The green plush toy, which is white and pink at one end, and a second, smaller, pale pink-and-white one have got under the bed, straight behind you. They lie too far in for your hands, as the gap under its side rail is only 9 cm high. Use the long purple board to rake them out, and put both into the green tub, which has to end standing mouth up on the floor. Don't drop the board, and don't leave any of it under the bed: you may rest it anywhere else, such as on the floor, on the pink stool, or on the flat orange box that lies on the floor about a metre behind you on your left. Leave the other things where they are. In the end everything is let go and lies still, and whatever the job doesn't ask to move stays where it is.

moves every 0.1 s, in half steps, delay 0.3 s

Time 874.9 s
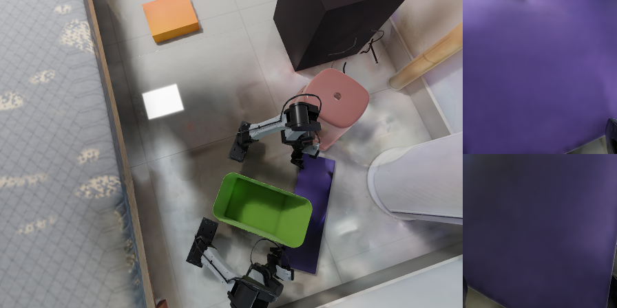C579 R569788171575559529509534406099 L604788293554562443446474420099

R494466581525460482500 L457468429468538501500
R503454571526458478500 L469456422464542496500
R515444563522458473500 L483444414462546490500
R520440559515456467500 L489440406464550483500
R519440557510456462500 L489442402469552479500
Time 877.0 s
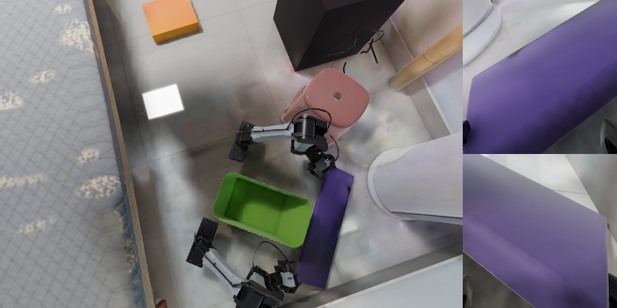C579 R582782155592537510520478404088 L629779276567535435426528439088

R530472583494472483486 L461486416491532493486
R530472587496470484493 L459486417489532493492
R526482593500472489486 L462490420485526501483
R527482590502474489486 L466490425486522503484
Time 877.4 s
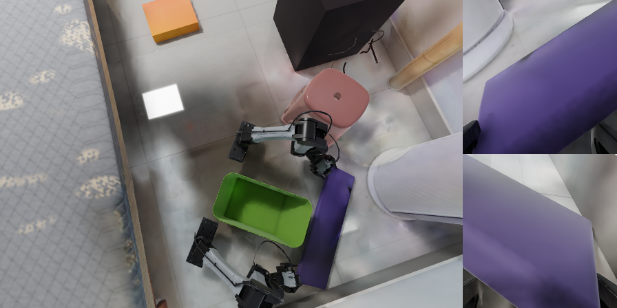C579 R584781152594533502512471405074 L631778275571531437430535438076

R525484597503468490493 L464492426483522506487
R518496608505462496500 L462496426481522513491
R515498612505458496500 L461498429481522513492
R514498612505456496500 L461496429482522515492
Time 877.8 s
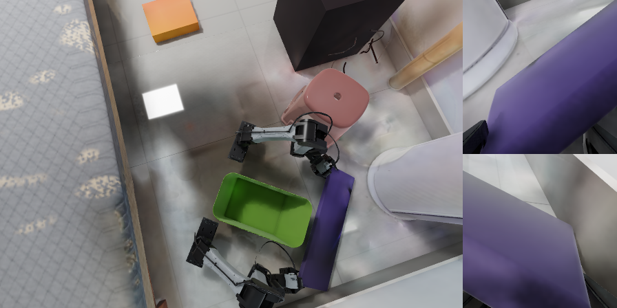C579 R586778148595529492503466406059 L632777274573528437432542439067

R514498612505456496500 L461498429482522515490
R514496612505456496500 L461498429482522515490
R514496612505456496500 L461496429480522516490
R514496614505456496500 L461498429480522516490
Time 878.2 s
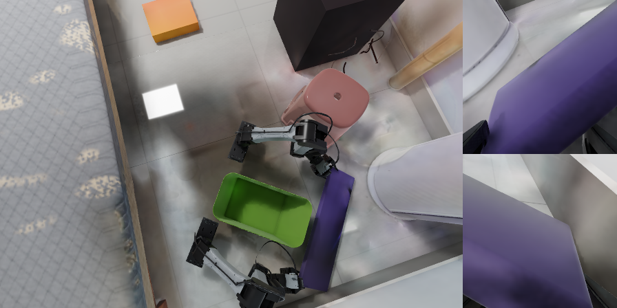C579 R587778148595529491501466406059 L632777274573527438433542439066

R514496614505456496500 L461498429480522516490
R512496591503464497500 L469498443485518512514
R510498569503472497500 L475498456490514508500
R508496546495480498507 L485496469501512497496
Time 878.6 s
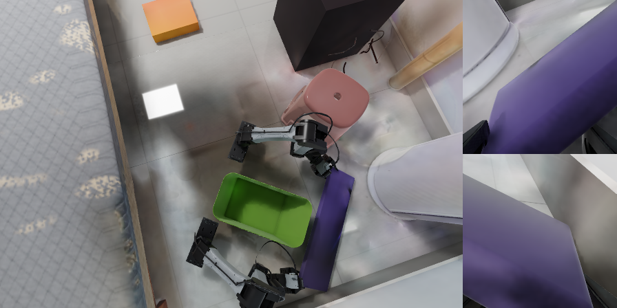C579 R587778148595529490501466406059 L632776274573527438433543440065

R504490516489490498507 L494494489514510486488
R502488499477494500508 L499492498522510479491
R498486484465496502500 L505490507527506475495
R500482483454496502500 L504486505531508469494
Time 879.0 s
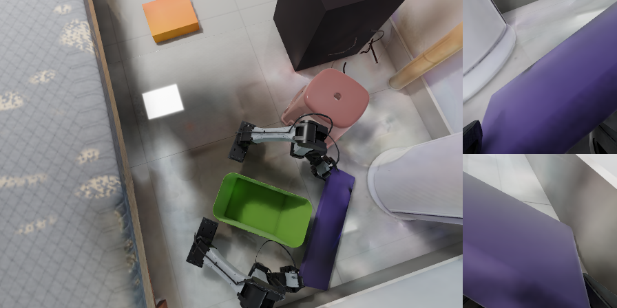C579 R587778150595529492503466406063 L632776272572527436432544441074

R501476487445494501500 L503484501538510465500
R504474492441492501500 L499486498541512461494
R502474495439492501500 L499486498542512459500
R500476496437492502491 L499486498542514459494
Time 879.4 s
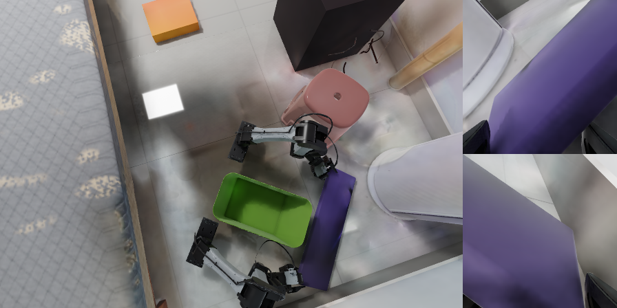C579 R587779150595531493508454412069 L631777272572528436434557451064

R501478502437492504491 L497488497542514459500
R500480504437492504487 L497490497542514459494
R498482505437492504491 L494492496542514459500
R498482505437492504487 L493494494543514461500
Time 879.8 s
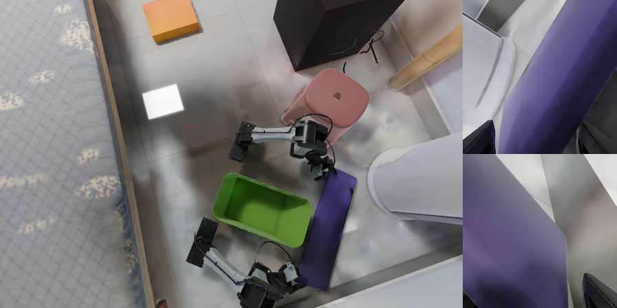C579 R587780150595531492516433427063 L631777272571529436442575469057

R498486505437492504490 L492496495543516461500
R496490506437492504483 L491498493541514461500
R495494504438492506487 L491500493538514465500
R492498503441492507463 L492502495527512475500
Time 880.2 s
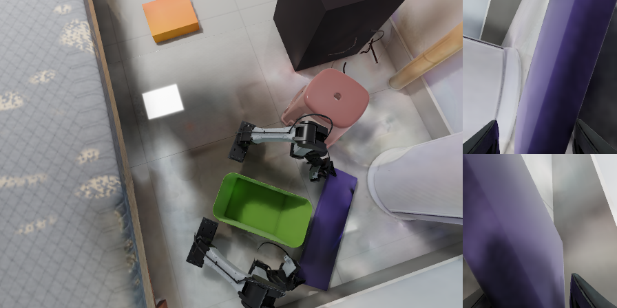C579 R587780152594532490523417449046 L631777271571528435455589490053

R492498503445494507468 L492506496516510486500
R492500501463498505472 L499514496508510493500
R492502501482502502475 L504520494503512497500
R492500501492502501476 L511520490500512500500
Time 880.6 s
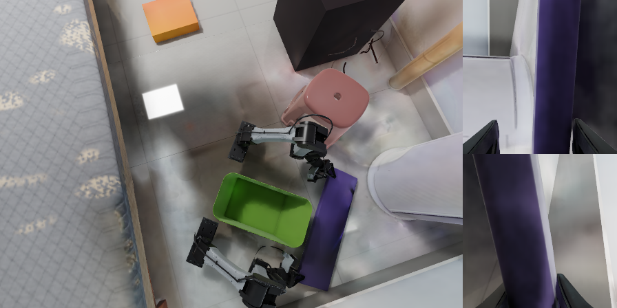C579 R587780153594531488528407477028 L630777270570528435469595507052

R492500501496504501476 L512516491498512501500
R492500501496504501477 L513510495497510499500
R492500501 L510508498497508499500
R492500501 L510510498500506500500
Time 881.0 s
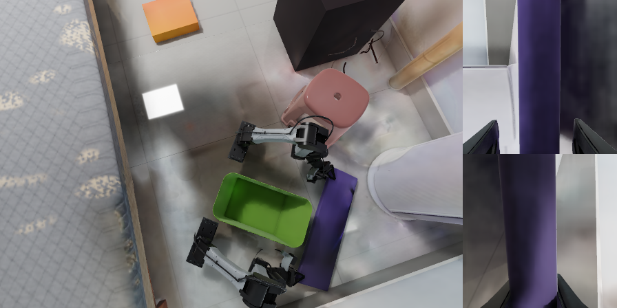C579 R587780153594531487529405487025 L631780268567528431471595510052

R494500500 L511510496500506500500
R496500500 L512508498500506500500
L509506501
L503504503
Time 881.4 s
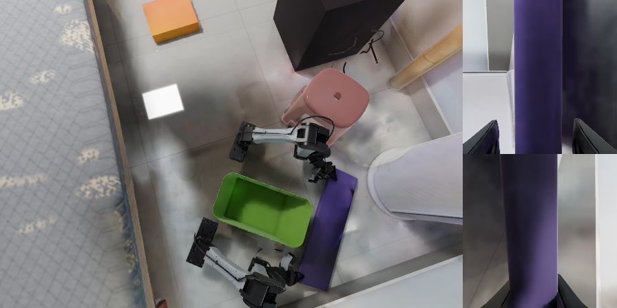C579 R586780153594531485529405488024 L634781267564527428471595510052

L500504504
L500506504
L500506504
L500506504
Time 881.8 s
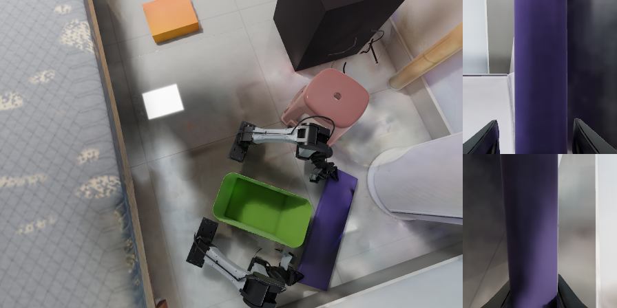C579 R586780153594531485529405488024 L635781266562526426472595510052

L500504504
L500502504
hold
hold
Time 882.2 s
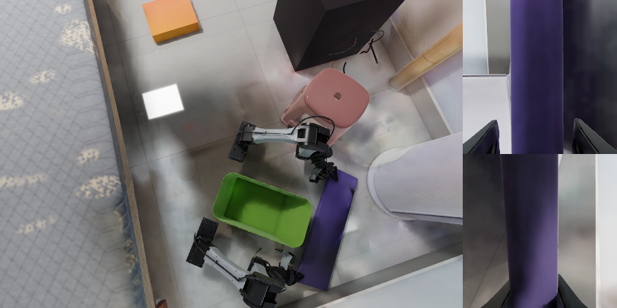C579 R586780153594531485529405488024 L635781266562527426472595510052

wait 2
L507502502500502500494
L514504503498502501494
L521504505498504501494
L521502505
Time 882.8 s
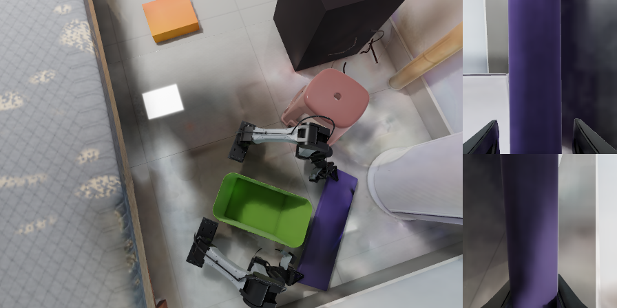C579 R586780153594531485529405488024 L635782267562527426472595511051

L520500503499504498500
L520500501499506496500
L513500501499504498460
L506498500499502498460
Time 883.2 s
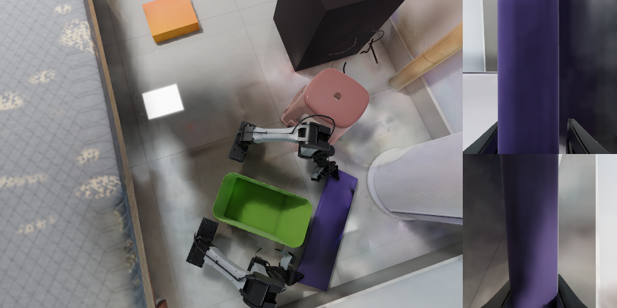C579 R586780153594531485529405488024 L638783268561527425470595510044

L502498499500502500477
L500498500500502500477
L502498499500502500477
R502498499500500500526
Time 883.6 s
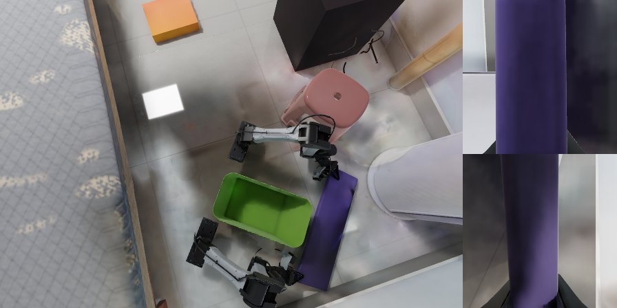C579 R586780153594531485529405488024 L640783268560526424472595511024

R502500499500498500526
R502498499499498498521
R507490502498496494500
R508490504498496494500
R508490504498498494500
R488490496499498498512
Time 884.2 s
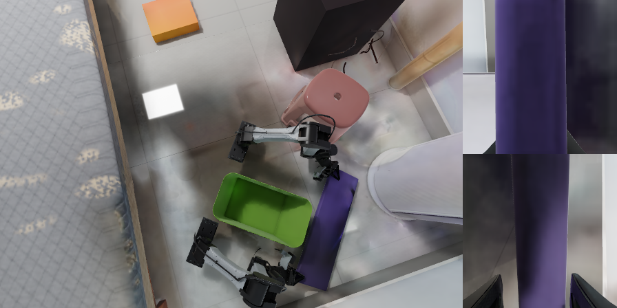C579 R585781153593533484532406487049 L641783268560526424472595511024

R471490490501498502512
R446486481505498509515
R436470470505498509510
R440458469506498511514
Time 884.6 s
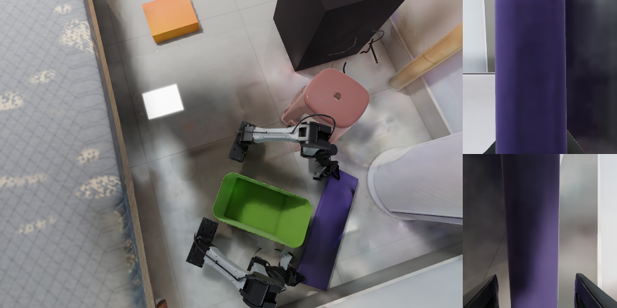C579 R584781153593533484531406488057 L640783268560526424472595511024

R444458474509496512510
R457450482515502512508 L496478500496500500490
R469442484521508510500 L492454501492500496490
R477430489526514507505 L490434502488500496490
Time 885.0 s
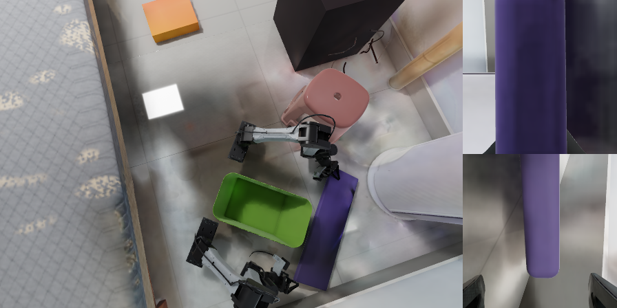C579 R574778147590541483538409482076 L640783268560526424472595511024

R477426489530522506500 L492412501485500495490
R469426492532528507506 L499392496482500492490
R460430491532532507500 L504372494479500489490
R451434495531536508506 L512354491474500486490
